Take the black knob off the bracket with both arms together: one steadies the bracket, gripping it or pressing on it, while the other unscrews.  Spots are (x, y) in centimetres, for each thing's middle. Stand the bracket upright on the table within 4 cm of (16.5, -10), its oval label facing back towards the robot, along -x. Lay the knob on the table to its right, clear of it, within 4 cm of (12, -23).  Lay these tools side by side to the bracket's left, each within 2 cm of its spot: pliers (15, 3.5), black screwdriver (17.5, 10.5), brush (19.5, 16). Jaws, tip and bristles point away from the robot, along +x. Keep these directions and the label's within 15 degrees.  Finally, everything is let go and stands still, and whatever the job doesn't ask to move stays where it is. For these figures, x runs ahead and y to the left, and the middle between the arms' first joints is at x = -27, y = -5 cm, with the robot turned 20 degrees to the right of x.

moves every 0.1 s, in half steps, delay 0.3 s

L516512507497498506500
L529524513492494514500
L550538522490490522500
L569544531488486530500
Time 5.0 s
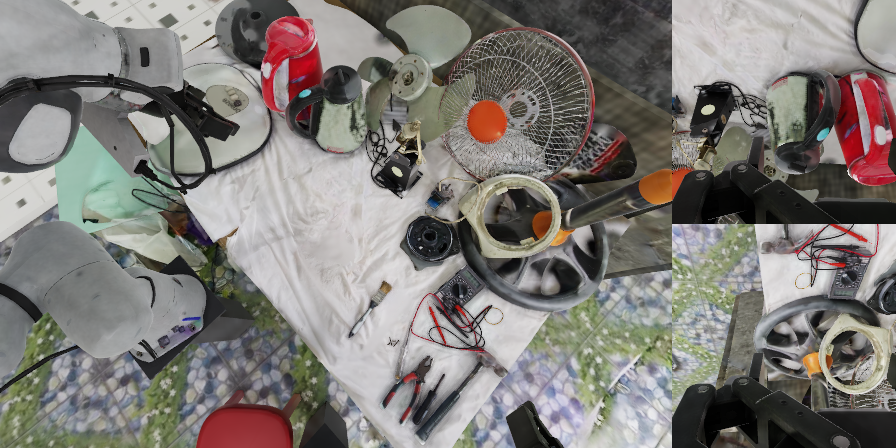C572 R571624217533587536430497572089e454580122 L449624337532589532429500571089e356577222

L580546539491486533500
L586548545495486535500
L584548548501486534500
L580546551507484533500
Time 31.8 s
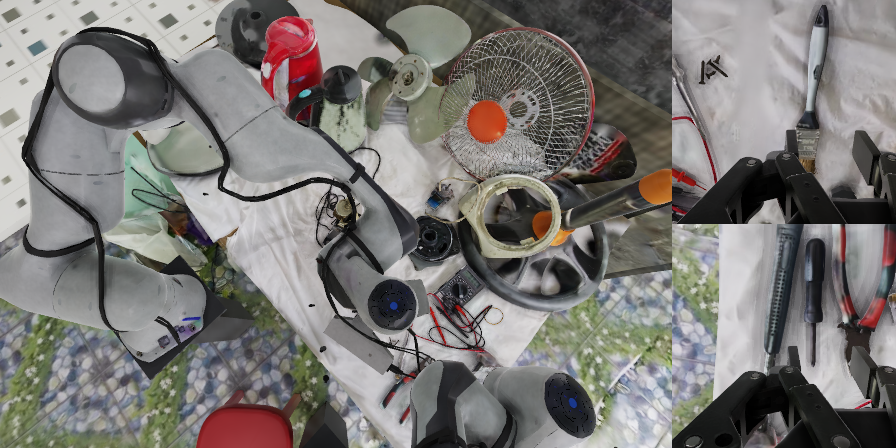C572 R561697217491599487420500561042e502552167 L521704261503600506418499557045e432592325

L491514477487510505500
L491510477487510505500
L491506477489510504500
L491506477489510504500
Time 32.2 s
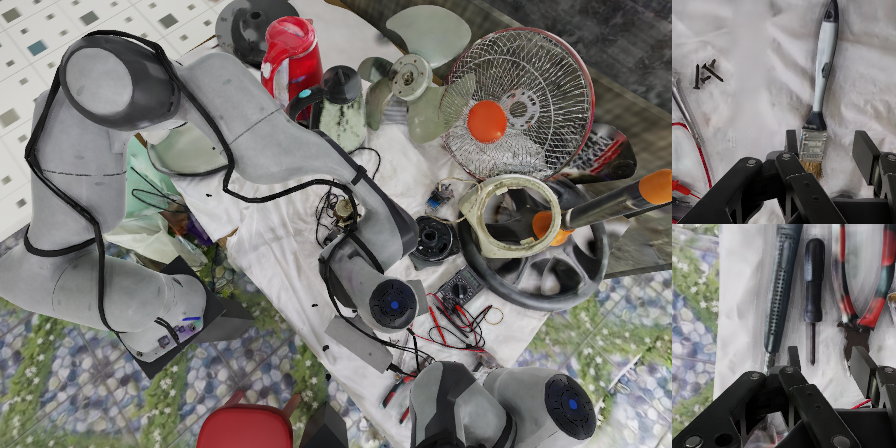C572 R561696217491599487420500561042e501552166 L520706261502600505417499556045e433593325

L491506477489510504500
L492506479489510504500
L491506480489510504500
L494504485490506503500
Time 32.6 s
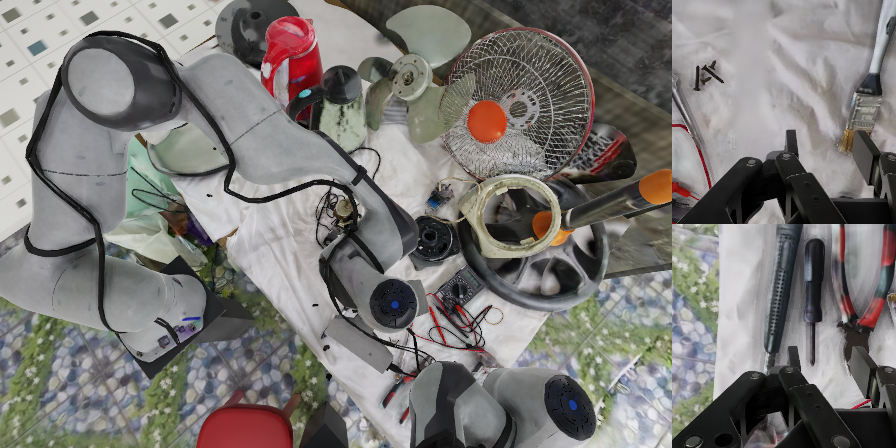C572 R561696217491599487420500561042e501552166 L520706261502600504418499557045e433594326

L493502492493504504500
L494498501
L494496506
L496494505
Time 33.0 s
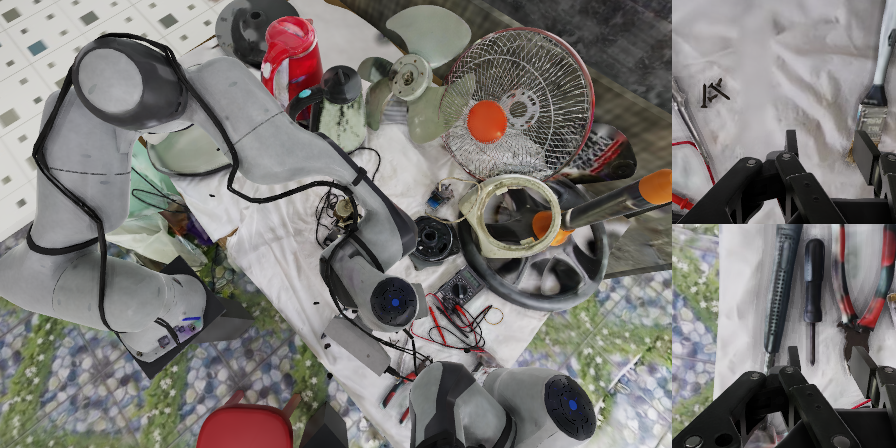C572 R561696217491599487420500561042e501552166 L520708258501600499420501560045e434597327

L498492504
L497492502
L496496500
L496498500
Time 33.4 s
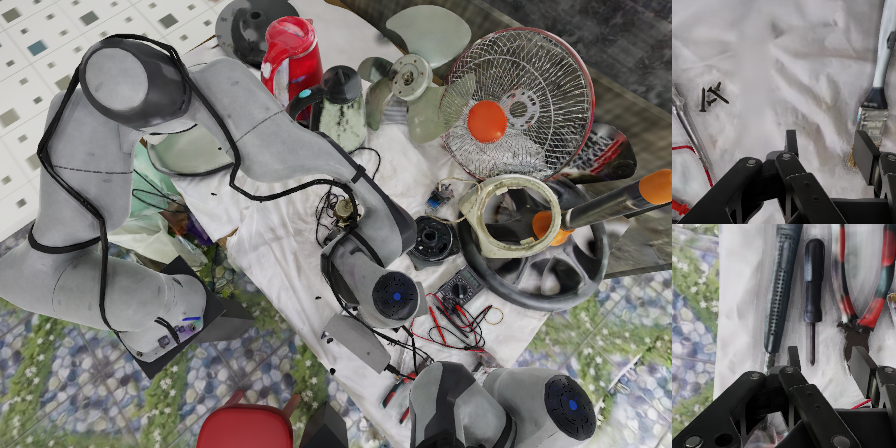C572 R561696217491599487420500561042e501552166 L520708258500600498420501561045e433599328

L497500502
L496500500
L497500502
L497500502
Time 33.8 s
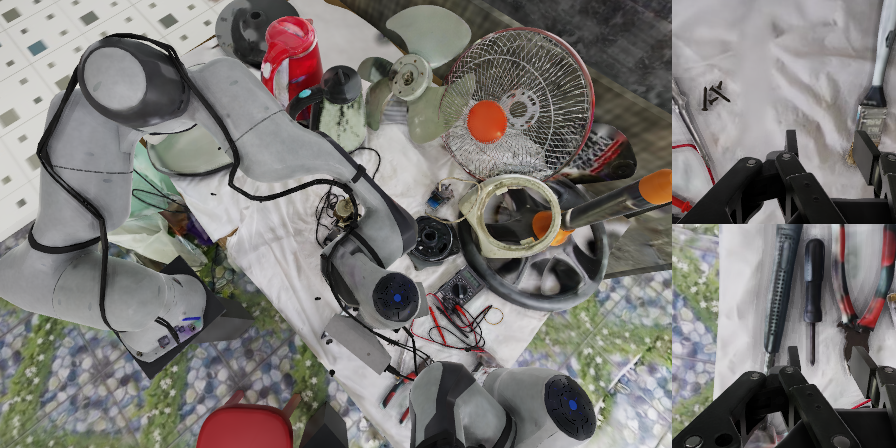C572 R561696217491599487420500561042e501552166 L520707258500600499421501561045e433598328

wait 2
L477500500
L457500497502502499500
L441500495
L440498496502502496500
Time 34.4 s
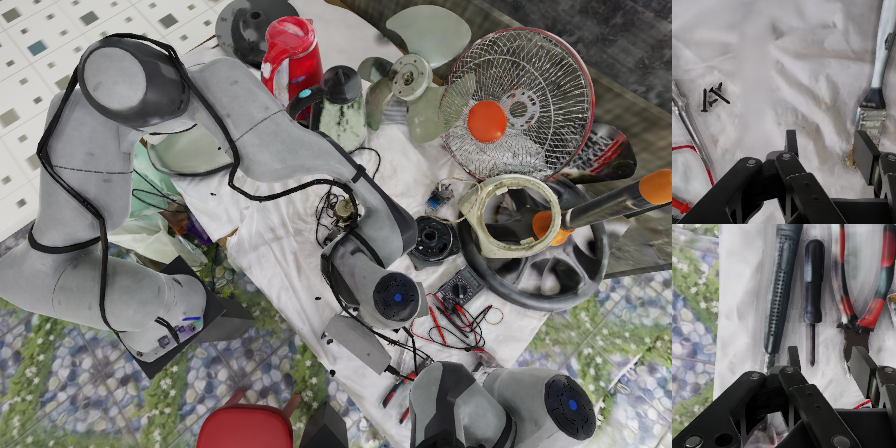C572 R560696217491599487420500560042e501552166 L519707258499600498421500561045e432598329

L449496495502502496500
L460496495501500495500
L476496495500500493500e477472492
L484496496502498492500e482472492
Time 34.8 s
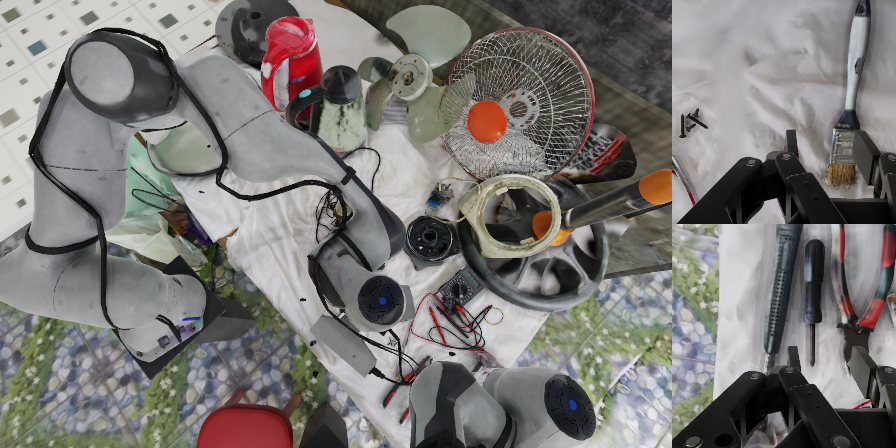C572 R560696217491599487420500560042e501552166 L510708257497600499422498563045e429597330

L489496497502498492500
L489494497502498492500
L490494494502498492500
L490494494500498493500
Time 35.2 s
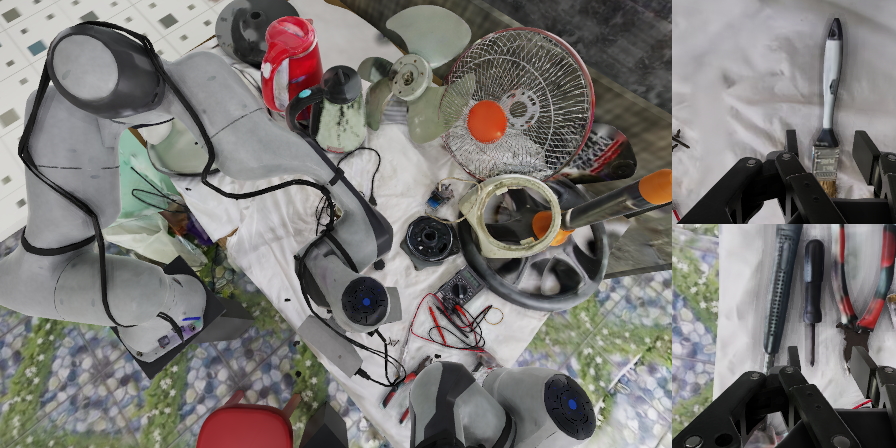C572 R560696217491599487420500560042e501552166 L505708256497600499423498564045e426595330

L495494496500498493500
L501494497500498493500
L505494497500496493500
L510494497499496491500
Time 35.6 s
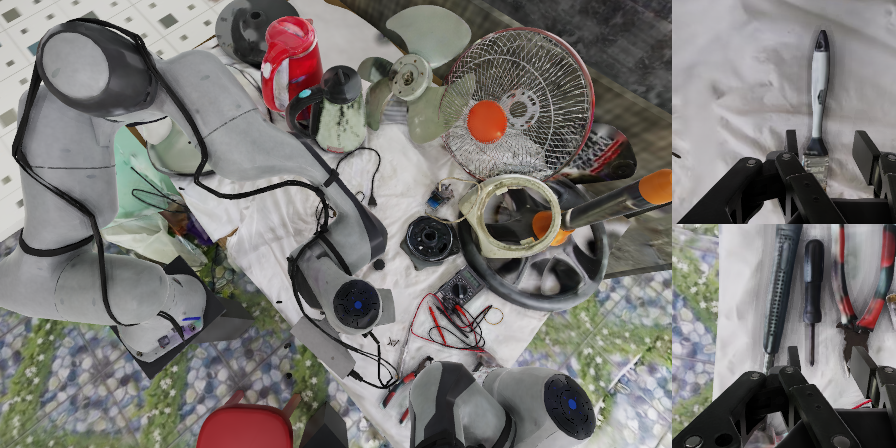C572 R560696217491599487420500560042e501552166 L502708256496600499424498565045e425594330

L510494497499496491500
L512494497499496491500
L509494499502498492500
L508496502503500494500
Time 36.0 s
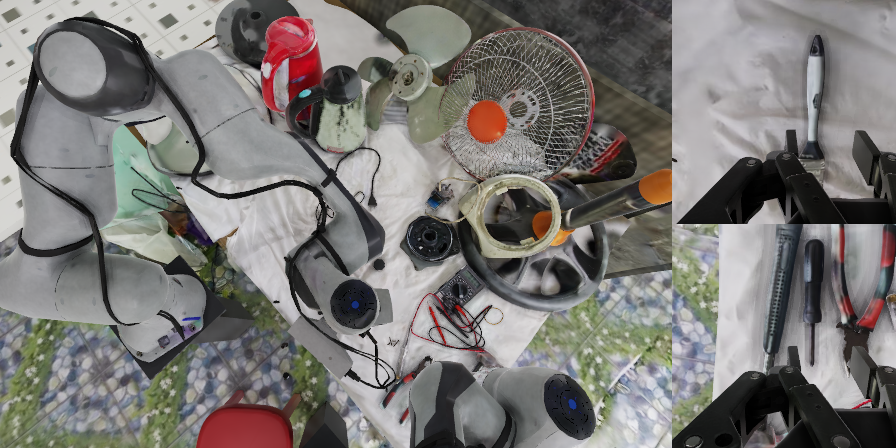C572 R560696217491599487420500560042e501552166 L502708256497600499424498564045e424593330

L506498503
L505500501
L504502502
hold
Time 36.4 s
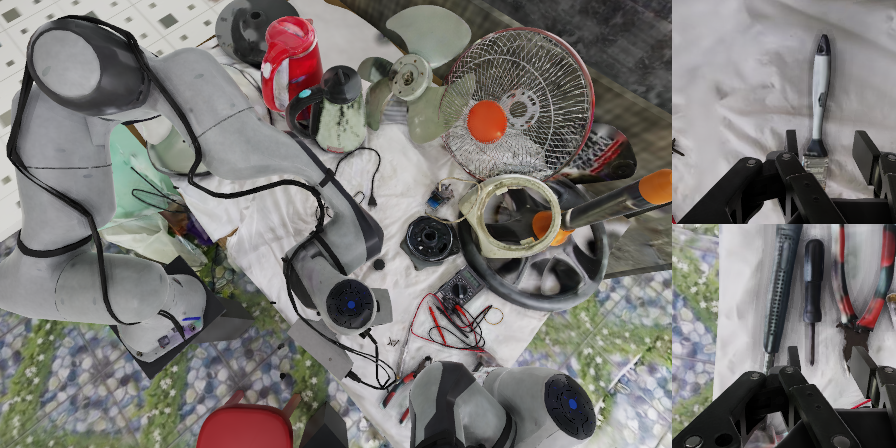C572 R560696217491599487420500560042e501552166 L503707256499600499423500564045e423592329

hold
hold
hold
R501518502507500496477 L495516496498498501494
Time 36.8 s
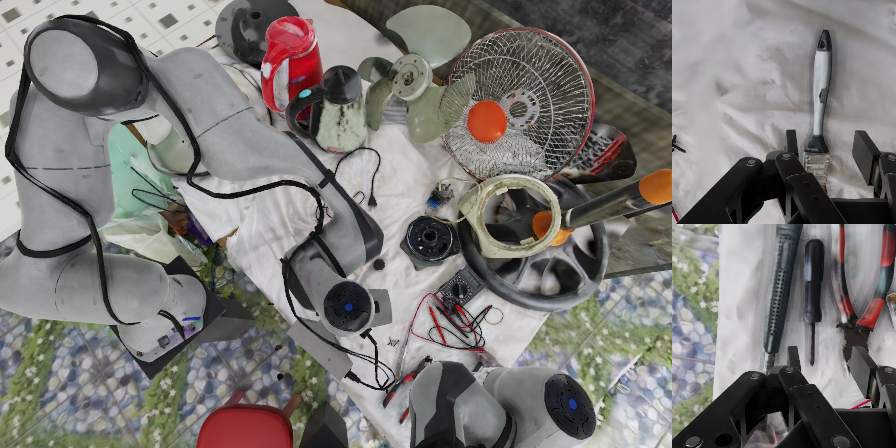C572 R560696217491599487420500560042e501552166 L503707256500600500423500564045e423592329

R501536502513500490477 L492528493498498501494
R499556503520500486479 L489542493498498501494
R495572499521500485500 L490552490
R494572494519502489500 L495548487
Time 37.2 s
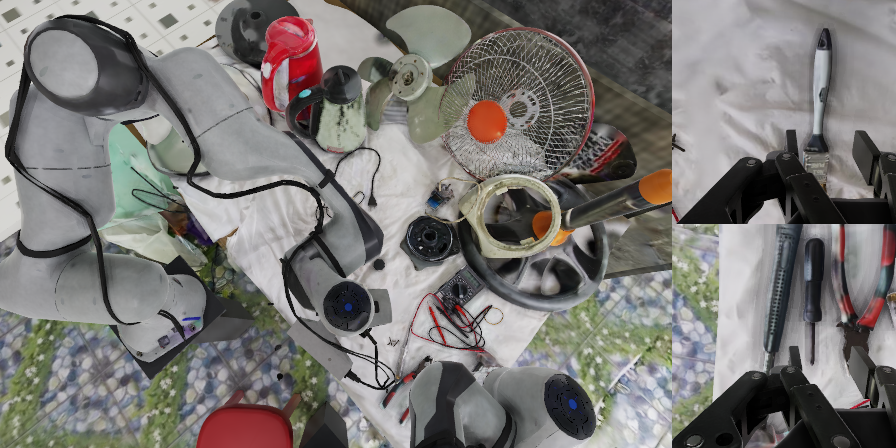C572 R561697218493599489420501560023e502552167 L503708256501600500423501563039e423592329

R494566494514502492500 L499542487
R497560495510502497500 L503534485
R501556497506502499500 L505530485e529512495
R501548497 L508522486e525512495
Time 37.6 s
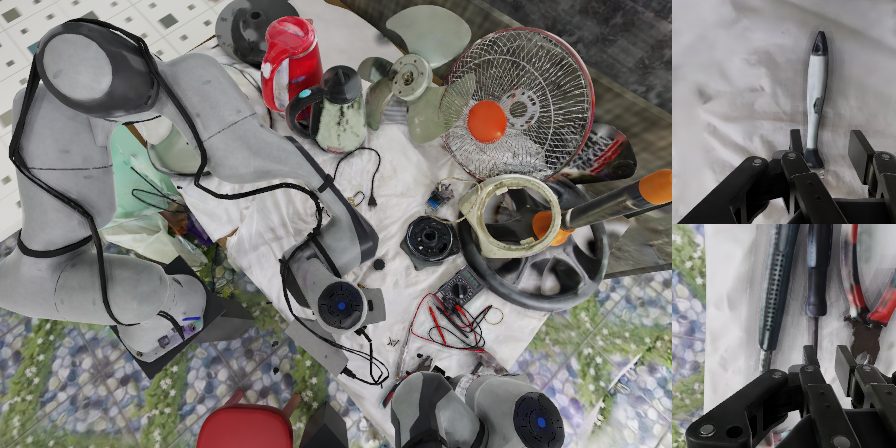C572 R561706218499600497420501560019e506553171 L501714257501600500422500563039e425593329

R502542496 L510516490
R505534497 L510510494
R508526498 L513508495
R508518498 L510506494501500502461
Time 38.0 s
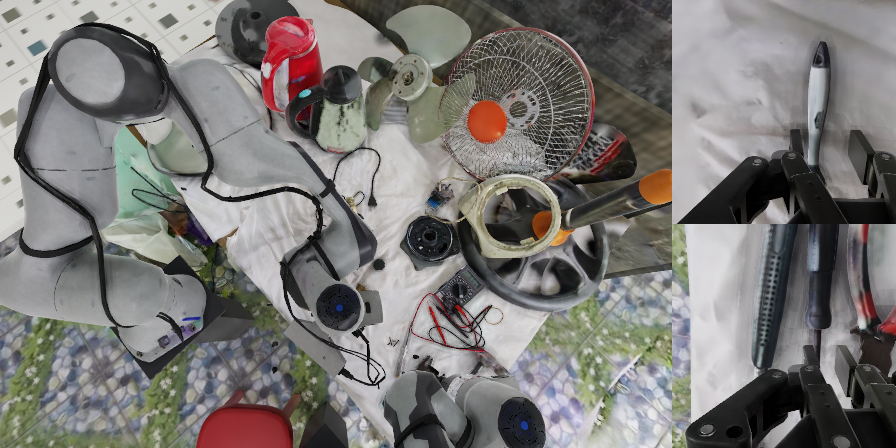C572 R560714218499600499420500560019e512554177 L500717256501600499422501563039e426594329

R506510499 L510506494501500502461
R506506499 L506504494501500502462
R504502500 L502502496498500501477
R504502500 L497502499498500501490
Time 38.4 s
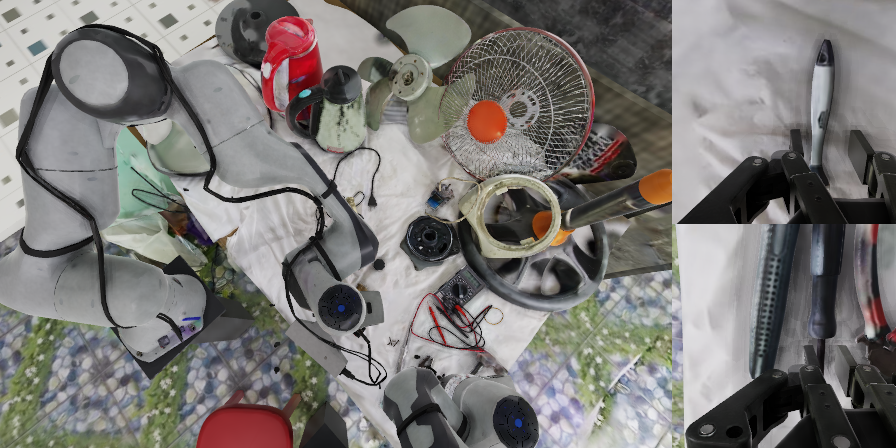C572 R560717217499600499420500560019e515555180 L501717255501600500422501563023e428594329

R504502500 L497502502498500501490
R503504498502500496481 L495502503498500501490
R500504496501500497481 L495502503
R499504494500500500482 L495486503
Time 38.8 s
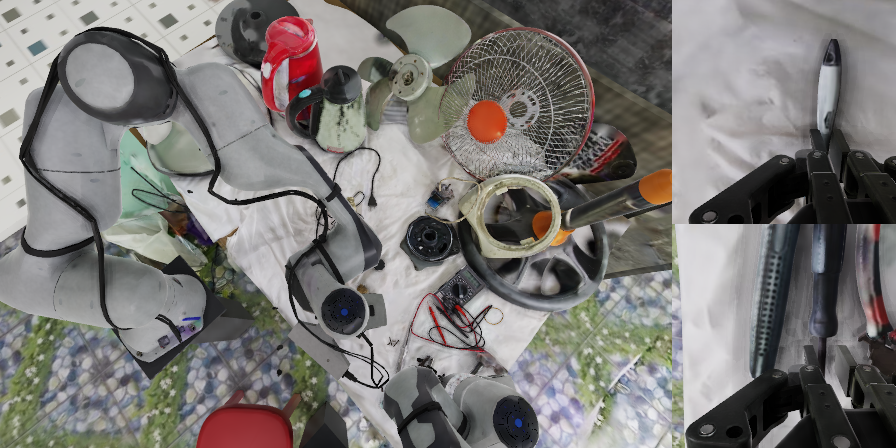C572 R561717218499600500420500561019e516555181 L502717255501600500423501563011e429594328

R496502493500500500495 L495472503
R496502493500500500495 L494452501
R496502493500500500495 L493432500
R496488493 L488422495
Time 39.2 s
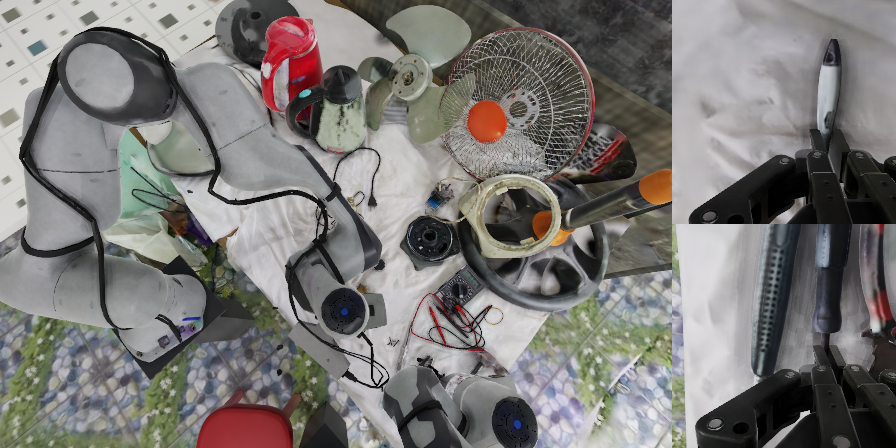C572 R561717218500600500420500560006e516556181 L502717255501600500422501563011e428594328

R496474493 L484420496500504504490e455454487
R496458493 L480442498500504504490e466458485
R496444493 L478464501501506506490
R495436499 L477482504503506505490
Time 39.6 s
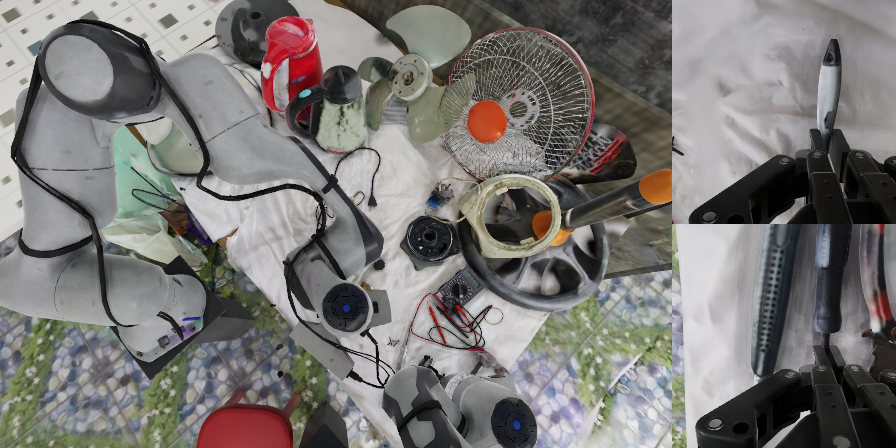C572 R561717218500600500420500561006e515555181 L504708255502600499421503561011e425592329

R495440499 L477488504503506505490
R494444497 L480490505503506505490
R495452491 L480488505503504505490
R497456490 L483488507505504504490
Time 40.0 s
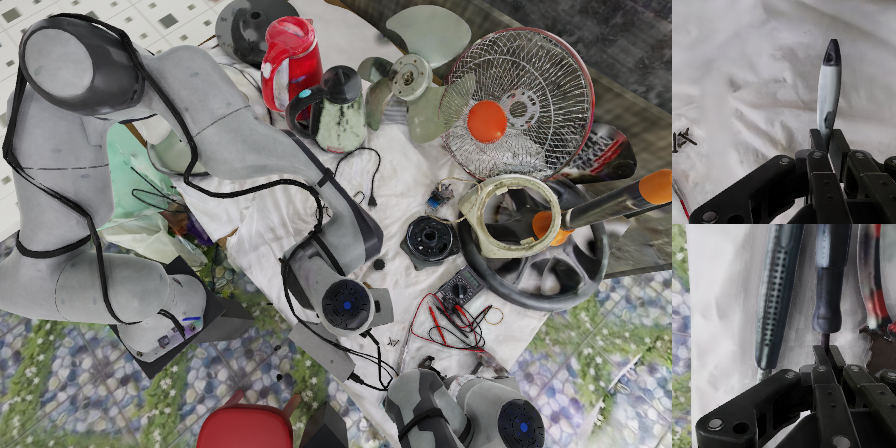C572 R561712218500600500420499560006e513554177 L504705254502600498421503561011e422591329

R498458489 L490490506
R498458489 L496494505
R500458488
R502462487
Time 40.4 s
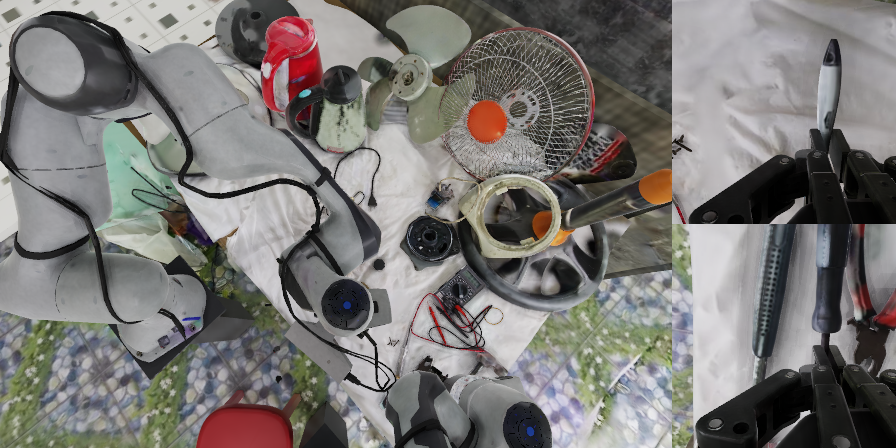C572 R561709219499600501420499559006e508553173 L502704255500600499422501563011e422589328

R502468487 L502502496
R504474486 L504502495
R503478485 L504502495
R503478485 L504502495
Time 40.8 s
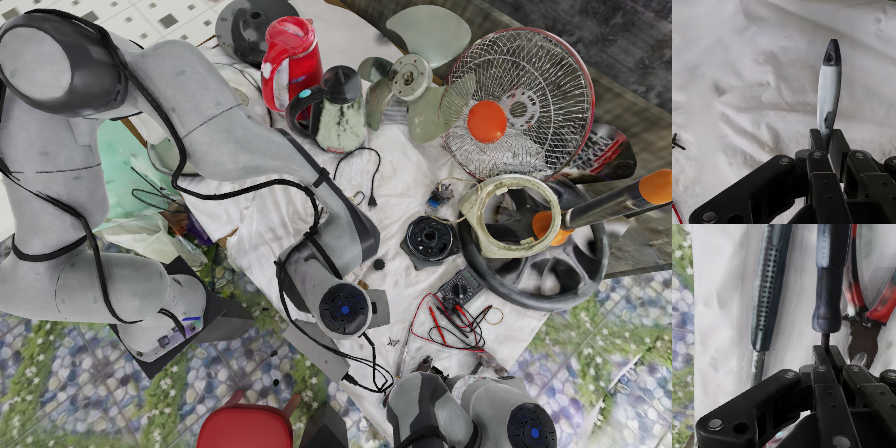C572 R560706219499600501420498559006e506552170 L501703256500600501423499563011e421587326

R504478486 L504502495
R503478489 L504502495
R503482494 L504502495
R501490497 L504502495
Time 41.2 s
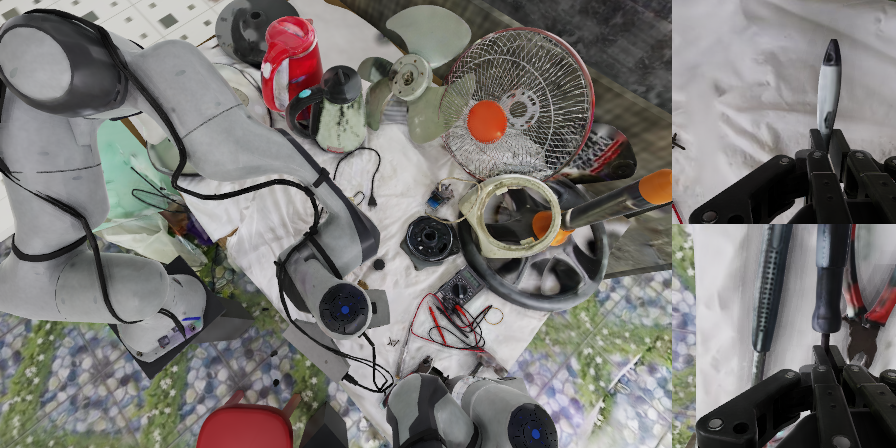C572 R560705218499600500420499560006e505552169 L501703256500600501423499563011e421587326

L504502495
R498502504 L504502495
R498506504 L504502495
R500506504 L504500495
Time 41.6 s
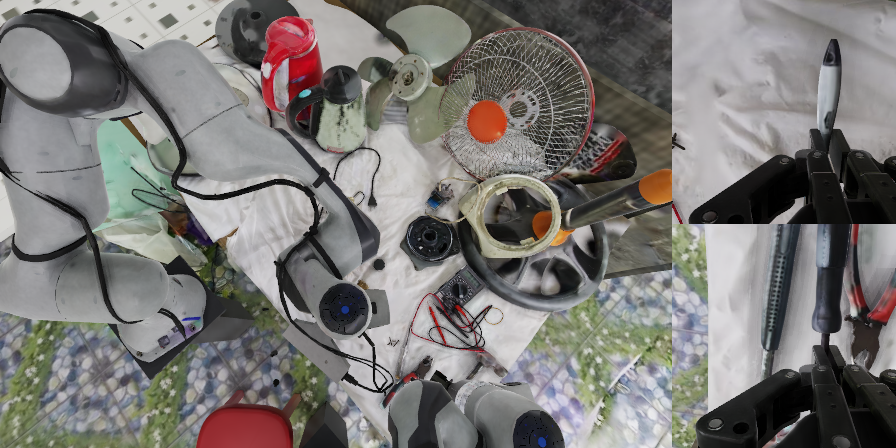C572 R561703217500600501421500561006e502552166 L501704256500600501423499563011e421587326

R503504501 L502500496
R503504501
R503504501
R503504501
